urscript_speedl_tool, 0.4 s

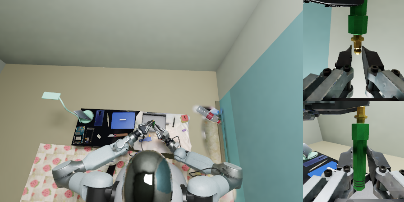R 10 1168 347, -65 -6 75, 74 12 66, 18. L 5 1112 359, 74 12 66, -67 12 73, 13. Camera 1376, -1 90 43, 100 1 0

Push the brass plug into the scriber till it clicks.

speedl(in_tool([0.003, -0.002, 0.001, 0.01, 0.00, 0.01]), a=5) # right
rq_move(255) # right
speedl(in_tool([0.035, 0.002, 0.000, 0.00, 0.00, 0.00]), a=5) # left
rq_move(220) # left
